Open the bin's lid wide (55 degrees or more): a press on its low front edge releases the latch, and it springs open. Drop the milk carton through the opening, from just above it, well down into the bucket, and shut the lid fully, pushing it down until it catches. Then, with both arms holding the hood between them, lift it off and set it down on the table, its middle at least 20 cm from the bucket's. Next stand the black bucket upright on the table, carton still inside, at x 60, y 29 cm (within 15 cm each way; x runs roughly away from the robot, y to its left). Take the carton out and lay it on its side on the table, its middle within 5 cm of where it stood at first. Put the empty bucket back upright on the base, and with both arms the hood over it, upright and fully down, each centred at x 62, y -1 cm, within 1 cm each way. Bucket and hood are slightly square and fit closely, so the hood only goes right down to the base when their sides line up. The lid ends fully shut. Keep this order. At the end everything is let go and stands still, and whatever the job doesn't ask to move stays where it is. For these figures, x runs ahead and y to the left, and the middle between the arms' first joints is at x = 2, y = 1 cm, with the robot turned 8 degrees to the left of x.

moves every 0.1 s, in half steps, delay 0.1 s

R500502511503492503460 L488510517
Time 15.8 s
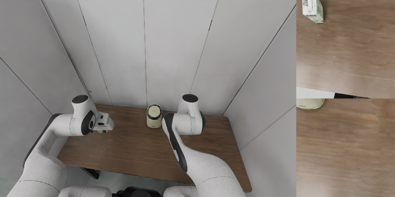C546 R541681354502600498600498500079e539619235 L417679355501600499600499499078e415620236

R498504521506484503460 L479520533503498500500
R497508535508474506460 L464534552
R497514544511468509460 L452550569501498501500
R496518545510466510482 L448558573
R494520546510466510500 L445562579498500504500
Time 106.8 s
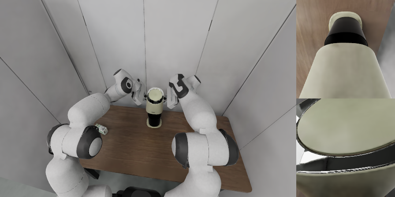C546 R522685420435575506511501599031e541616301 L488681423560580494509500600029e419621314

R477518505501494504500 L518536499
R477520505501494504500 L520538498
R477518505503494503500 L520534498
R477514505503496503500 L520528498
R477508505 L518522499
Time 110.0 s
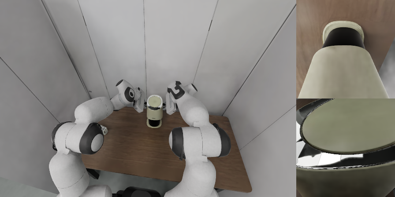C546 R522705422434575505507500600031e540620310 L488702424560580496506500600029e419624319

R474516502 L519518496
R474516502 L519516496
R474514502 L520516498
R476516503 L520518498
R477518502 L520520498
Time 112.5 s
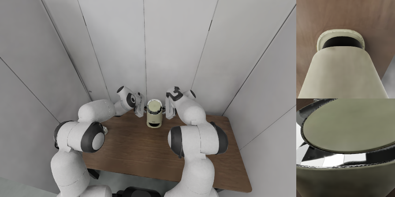C546 R521718420434574509508495600031e539622313 L487716423560580501506495600029e420626321

R475546496501496504500 L519546491
R476538501501496504500 L520538495
R477530502501496504500 L521530497
R477526502501496504500 L521526497
R477520502501496504500 L521520497
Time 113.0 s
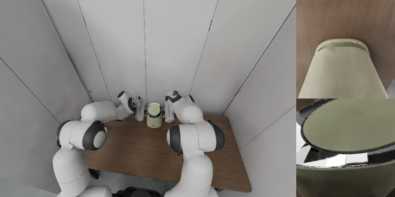C546 R521726420434575509508494600031e538623316 L487724422560580501506494600029e420628324

R477518502501496504500 L521516497
R477518502501496504500 L521516497
R477516502501496504500 L521512497
R477516502501496504500 L521514497
R476518503501496504500 L521516497
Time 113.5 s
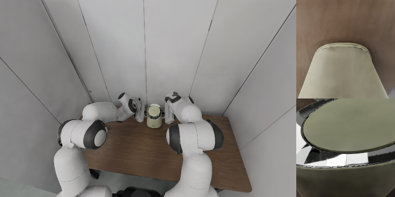C546 R521730419434575510508494600031e538624317 L487728422560580501506494600029e420629325

R474516502501496504500 L519514496
R474512502500496506500 L519514496
R474508502500496506500 L519512496
R476506501500496506500 L520510495
R476506501500496506500 L520510495
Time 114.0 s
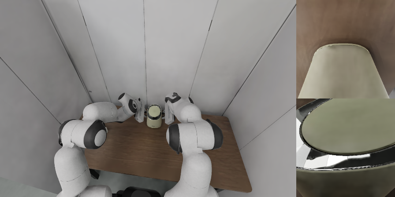C546 R521731420434574510508493599031e539625318 L487728422560580502506494600029e419629325

R476506501500494506500 L520510495
R476506501500494506500 L520510495
R476506501498496504500 L520510495
R476506501498496504500 L520510495
R476506501498496504500 L520510495
R476506501498496504500 L520510495
R476506501498496504500 L520510495
R476506501498496504500 L520510495
R476506501498496504500 L520510495
R496506498498496504500 L500510497
R514504498498496504500 L480508499
R540494496498496504500 L456498503
R564482492498496504500 L430486505
R581446493 L415448505
R591408492 L405412504
R581396493 L415394500
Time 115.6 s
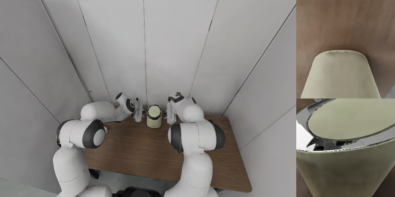C546 R528727419432572510508494599031e541624316 L480726424561579502505494600029e418628324

R568396491 L428392496
R546430490 L449424492
R530464491496496496500 L465458492
R522492491495496494500 L476486492
R520504492493498496500 L479500492
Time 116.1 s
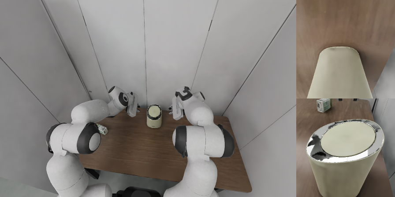C546 R534713419431571512507491599031e543620310 L474712424561579502507492599029e416623317

R519506494493498496500 L480502494
R519506494493498496500 L483500494
R517506495494498497500 L490500495
R514502498 L496498496
R510502502 L499498496
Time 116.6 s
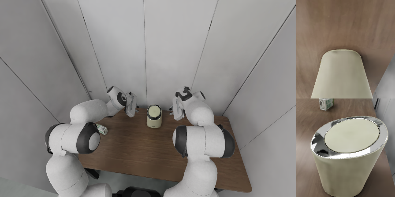C546 R536714417432573509506493600031e543620310 L471712424562579501506494600029e415623317

R505500506 L500496497
R501500507 L500496497
R498500507 L500498497
R498502504
hold
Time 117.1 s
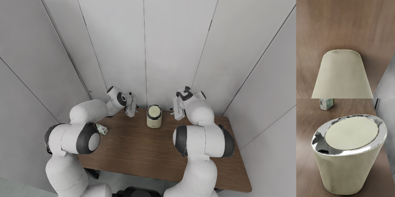C546 R537714418432573509506494600031e544621311 L471712423561579501506494600029e415623317

hold
hold
hold
hold
hold
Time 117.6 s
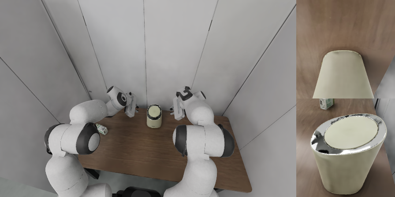C546 R537714418432573509506494600031e544621311 L471712423561579501506494600029e416623316

hold
hold
hold
hold
hold
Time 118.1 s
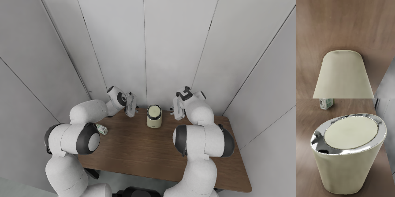C546 R537714418432573509506494600031e544621311 L471712423561579501506494600029e416623316

hold
hold
hold
hold
hold
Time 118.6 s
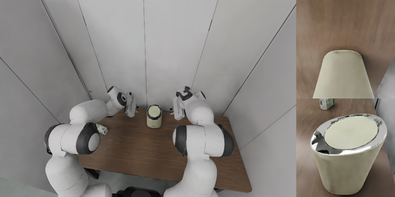C546 R537714418432573509506494600031e544621311 L471712423561579501506494600029e416623316

done
